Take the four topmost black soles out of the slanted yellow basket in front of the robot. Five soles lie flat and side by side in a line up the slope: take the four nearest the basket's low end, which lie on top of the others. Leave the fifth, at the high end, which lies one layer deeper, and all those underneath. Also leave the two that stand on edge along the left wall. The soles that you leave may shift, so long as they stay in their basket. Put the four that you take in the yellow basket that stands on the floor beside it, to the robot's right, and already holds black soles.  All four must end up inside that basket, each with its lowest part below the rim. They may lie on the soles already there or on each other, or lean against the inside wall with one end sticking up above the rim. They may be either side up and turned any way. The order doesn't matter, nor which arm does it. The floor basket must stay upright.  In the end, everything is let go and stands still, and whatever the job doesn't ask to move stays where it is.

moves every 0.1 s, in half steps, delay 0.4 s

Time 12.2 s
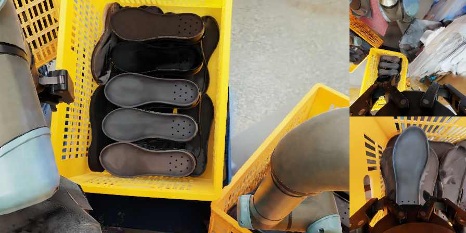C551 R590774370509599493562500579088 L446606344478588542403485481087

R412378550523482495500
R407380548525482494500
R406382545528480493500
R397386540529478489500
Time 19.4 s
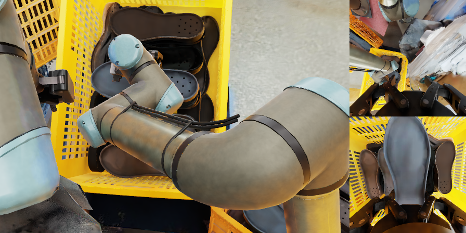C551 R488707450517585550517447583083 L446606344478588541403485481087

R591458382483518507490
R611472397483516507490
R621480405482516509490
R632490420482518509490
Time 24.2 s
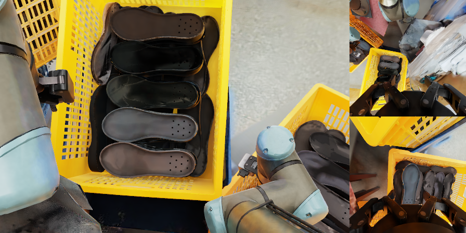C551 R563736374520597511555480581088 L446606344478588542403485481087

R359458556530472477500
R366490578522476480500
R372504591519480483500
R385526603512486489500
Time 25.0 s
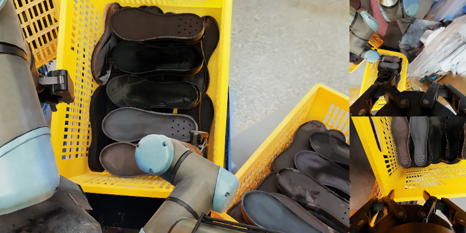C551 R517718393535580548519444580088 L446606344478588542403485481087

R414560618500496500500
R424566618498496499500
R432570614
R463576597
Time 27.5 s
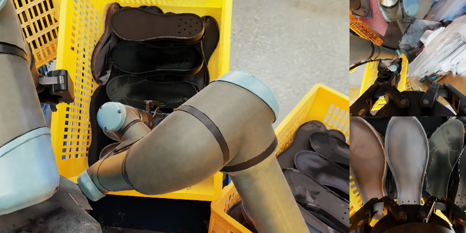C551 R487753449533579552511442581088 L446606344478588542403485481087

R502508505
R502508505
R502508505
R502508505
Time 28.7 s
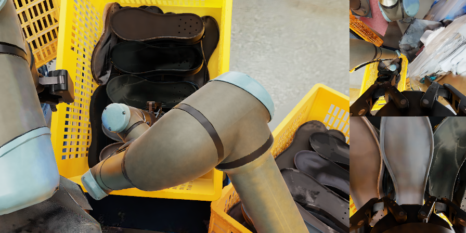C551 R489758452533579552511442581088 L446606344478588542403485481087

R500500500500498500478
R498500499500498500478
R500500500500500500479
R501500498498500499483
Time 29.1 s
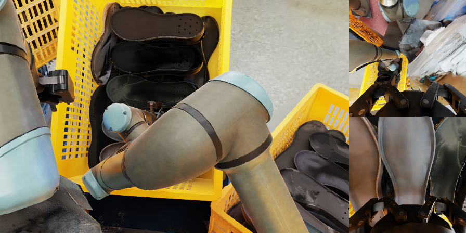C551 R490759453533579552511442581088 L446606344478588542403485481087

R501500498498500499483
R500500500500500500483
hold
hold
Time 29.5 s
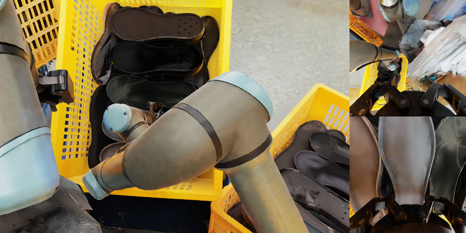C551 R489759453533579552511442581083 L446606344478588542403485481087

R500486500
R500474500
R500438500
R500410500
R497378484499502502490
R495366466499502504490
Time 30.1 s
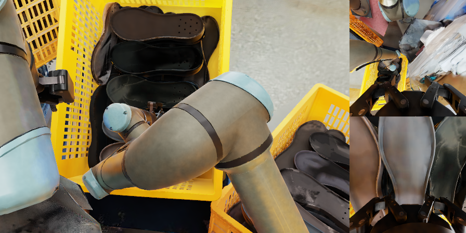C551 R490758453533579552511442581083 L446606344478588542403485481087

R489366430497506508490
R488376409495508509490
R492384391494510511490
R501386390492510510490
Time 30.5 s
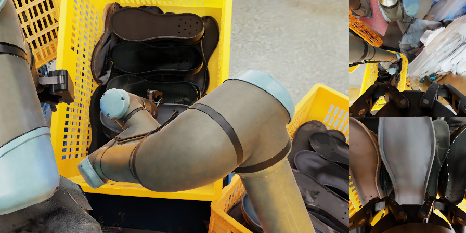C551 R490742451533579551511443581083 L446606344478588542403485481087

R519394386493512508490
R533398384491512507490
R557412387491514507490
R574420388488514509490
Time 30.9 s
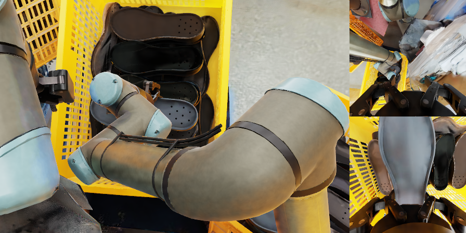C551 R488719434531583547518446582083 L446606344478588542403485481087

R599440399487514506490
R612452406485514505490
R631472419484514503490
R636482427485514501490
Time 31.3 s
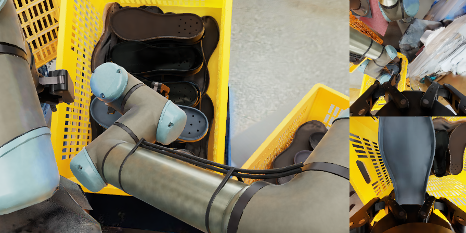C551 R495702413531587539527452584083 L446606344478588542403485481087

R645498439485512499490
R647504446487512500490
R650510449487510500490
R650510449487510500490
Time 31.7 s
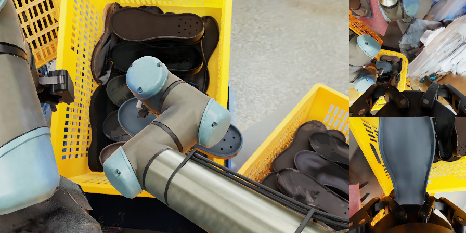C551 R516694397531591528535461585083 L446606344478588542403485481087

R649516451485512499490
R648520453485512501490
R647536461485512501490
R645546467485512501490
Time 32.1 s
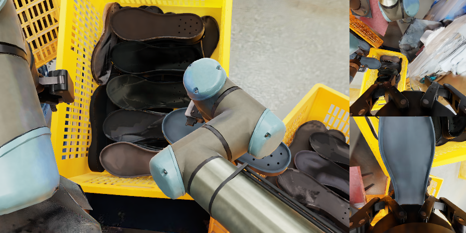C551 R543695386533593518541469586083 L446606344478588542403485481087

R637568479485514501490
R629582484486514504490
R615604498488514504490
R604614505488514504490
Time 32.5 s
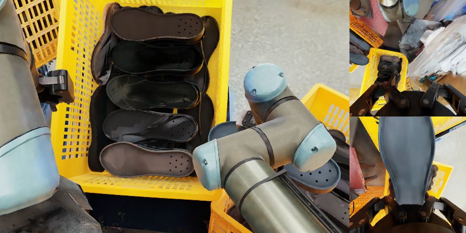C551 R570700378534594506547477585083 L446606344478588542403485481087

R584628519487512506490
R571636527489512507490
R554642540491512507490
R544642543494512506490
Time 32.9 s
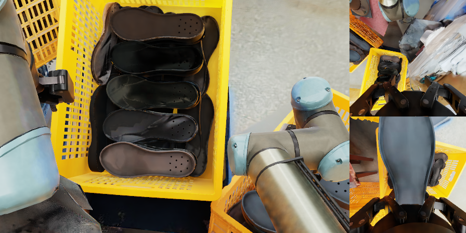C551 R593715376532594495555485582083 L446606344478588542403485481087

R535644546493510508490
R532644547494510506490
R529644544494510506490
R525642538494508504490
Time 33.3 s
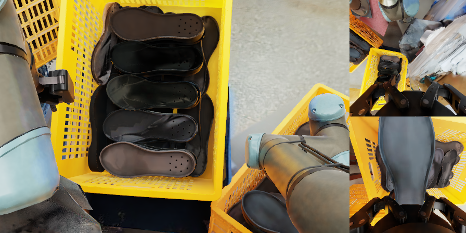C551 R606740382528595486562493578083 L446606344478588542403485481087

R515620522497506503490
R508600513
R503564503
R501542503
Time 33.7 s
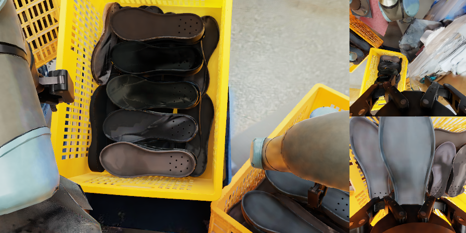C551 R611767390523595481567499575083 L446606344478588542403485481087

R500516500
R499506502
R501502503
hold
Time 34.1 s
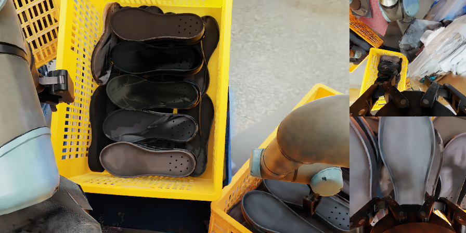C551 R613783392522595479568501573083 L446606344478588542403485481087

R499500502500500500514
R499498502500500500505
R497486503500500500505
R495474507
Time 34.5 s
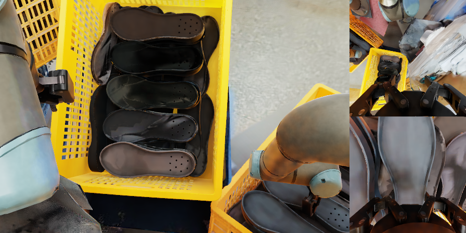C551 R613785392522595479568501573083 L446606344478588542403485481087

R485440512
R476418515
R449390505500498500500
R431382490499496497500
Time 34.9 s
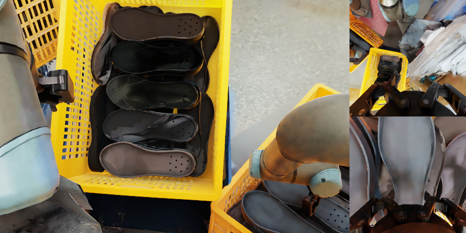C551 R612784392522595479568501573088 L446606344478588542403485481087

R411376477499494496500
R405380475500492494500
R397384474500490494500
R392386475502490494500
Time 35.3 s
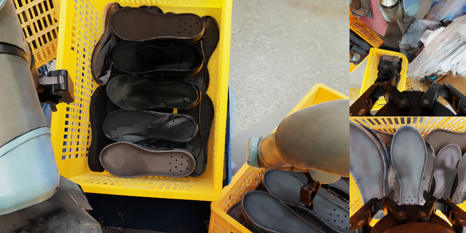C551 R606769393522595479567501574088 L446606344478588542403485481087

R388392475505488493500
R386396474507486492500
R379404476510482491500
R375408477512480491500
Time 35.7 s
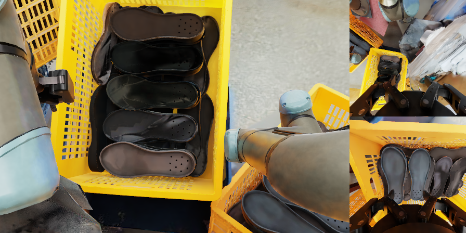C551 R589747389526594480564499577088 L446606344478588542403485481087

R369418479514476490500
R367424480517474489500
R360436487519472490500
R357444492519472490500
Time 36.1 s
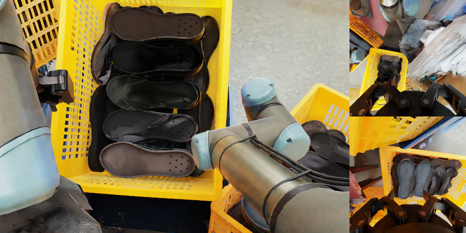C551 R567728385532594487556492583088 L446606344478588542403485481087

R360474512516472491500
R366494531516474491500
R388538560512480496500
R403562576509482499500
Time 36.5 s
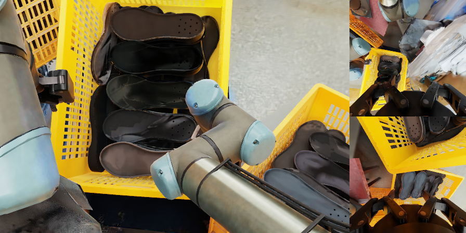C551 R542715382539592503540480589088 L446606344478588542403485481087

R431596592501488503500
R449606596499490502500
R473618601496496505500
R482620600496498505500
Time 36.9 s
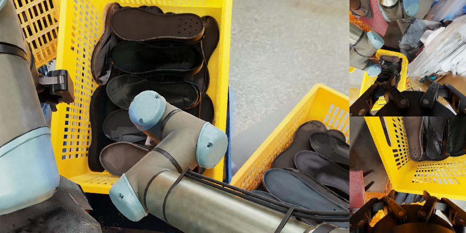C551 R519716388542589517526470592088 L446606344478588542403485481087

R494624595494500506500
R498626590494500504500
R510616567
R519606547
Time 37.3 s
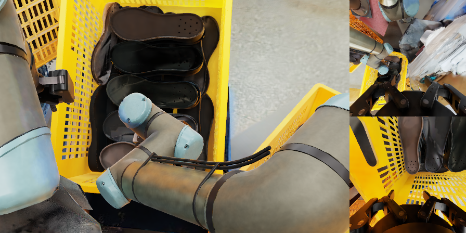C551 R510735406538590519521471593088 L446606344478588541403485481087

R522574523
R518550515
R509520505
R504510501
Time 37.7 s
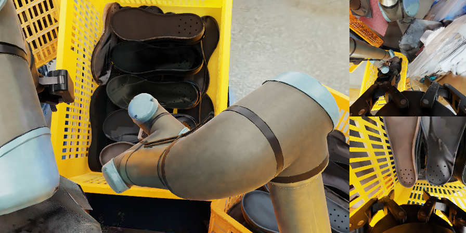C551 R510757421536592517522474594088 L446606344478588541403485481087

hold
hold
R504508501
R508514503497500501500
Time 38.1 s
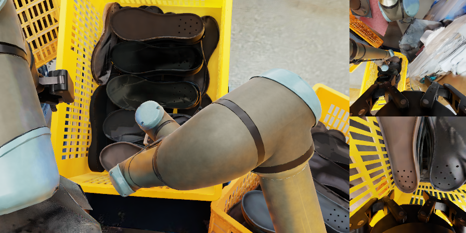C551 R513765424536592516522474594088 L446606344478588541403485481087

R511520504
R508514503
R507514505
R509516505
R511520506
R507514505
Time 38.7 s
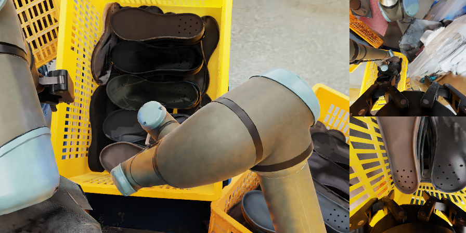C551 R514768424536592516522476594088 L446606344478588541403485481087

R506514502
R508516503
R508516503
R508516501
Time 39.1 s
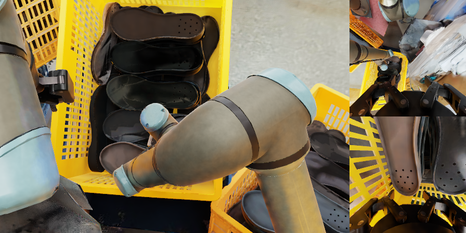C551 R515771425535592515522476594088 L446606344478588541403485481087

R508516503
R508516503
R506512502
R504508501
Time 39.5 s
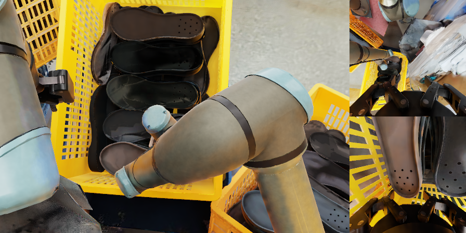C551 R516773425535592516522476594088 L446606344478588541403485481087

R506510502
R506510502
R506510502
R504508501
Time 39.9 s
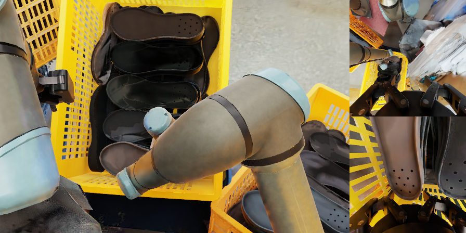C551 R517775426535592516522476594088 L446606344478588541403485481087

R504510501
R505500504509508499500
R506490506518514498500
R506480506525518496500
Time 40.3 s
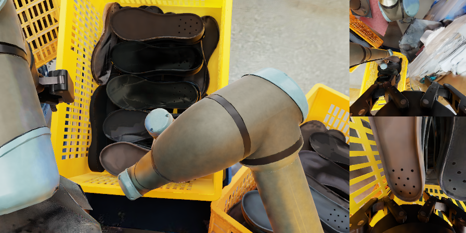C551 R518777426535592515522476594088 L446606344478588541403485481087

R504478506525518496500
R504480506520516497500
R502480507518514498500
R501480509514512496500
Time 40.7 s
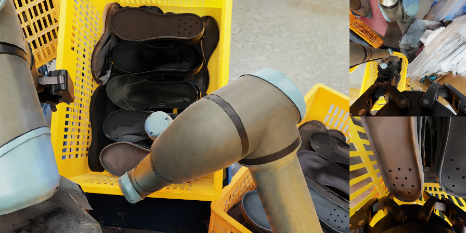C551 R519777427537591520527469591088 L446606344478588541403485481087

R501482509514512496500
R501484509509510499500
R500484513508508501500
R498484512506506502500
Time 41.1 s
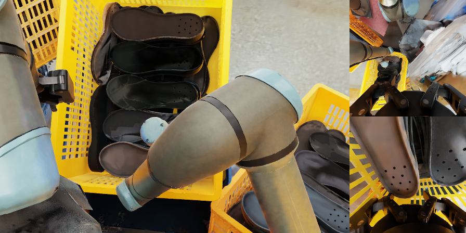C551 R520774428542587527535457584088 L446606344478588541403485481087

R500486513506506502500
R499484515506504502500
R500486513
R499488510
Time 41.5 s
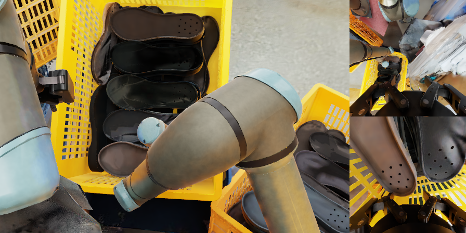C551 R520771429544585529539453579088 L446606344478588541403485481087

R500492506
R501496504
R501496503
R499496502
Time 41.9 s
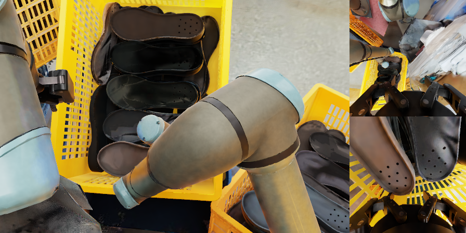C551 R520769431544584530541451577088 L446606344478588541403485481087

hold
hold
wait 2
R498510493500500506500
R498520487498500512500
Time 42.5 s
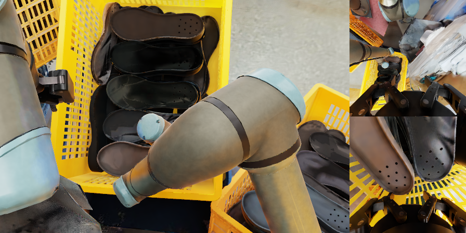C551 R520769431544584530541451577088 L446606344478588541403485481087

R487526483497502514500
R478526484497504509500
R472516494499502504500
R475504504500498500500
R482492515503492497500
R489486519504490495500
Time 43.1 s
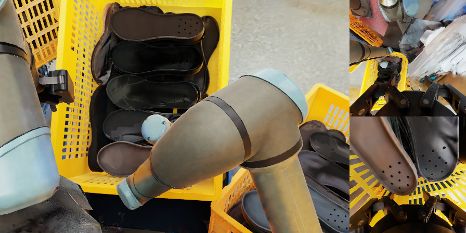C551 R518771430539587530545454577088 L446606344478588542403485481087

R489476532506482494500
R487470542509478493500
R479462552510470495500
R476460555510470497500
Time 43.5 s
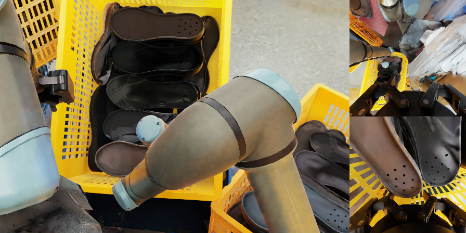C551 R515771430538587531544454577088 L446606344478588542403485481087

R472462554507468498500
R470462555505470498500
R467464552503468497500
R463466551501470496500
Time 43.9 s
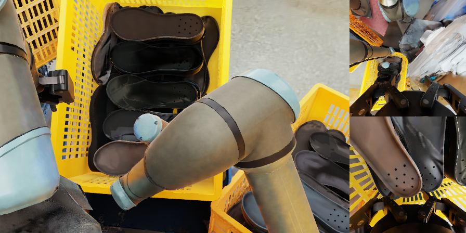C551 R512766438536584541530448580088 L446606344478588542403485481087

R462470546501472496500
R462472546499474496500
R470474523499482497500
R479472505498490499500
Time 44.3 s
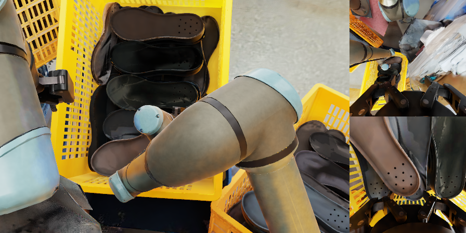C551 R506759448528582550513445583088 L446606344478588542403485481087

R482458474
R478442460500494500500
R471454456496484499500
R467476463493474495500
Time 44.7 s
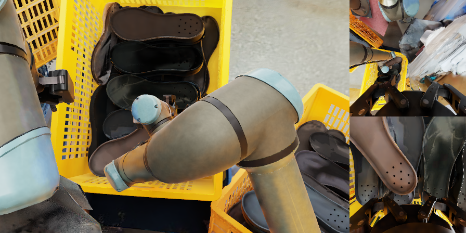C551 R500753455523581554500445583088 L446606344478588542403485481087

R451500466487456493500
R439506462484444492500
R431512456480432491500
R428512453480430491500
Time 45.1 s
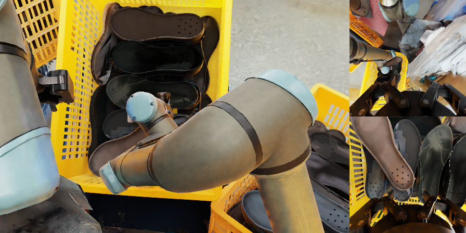C551 R496744449519582554495446584088 L446606344478588542403485481087

R434512458484436492500
R444510465485446495500
R462518482491464497500
R472526494492476497500
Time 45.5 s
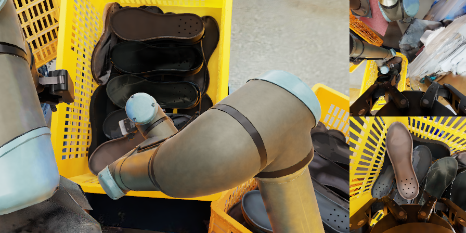C551 R485745442505587550462456581088 L446606344478588542403485481087

R487534506496490499500
R495534509
R499524508
R501512504
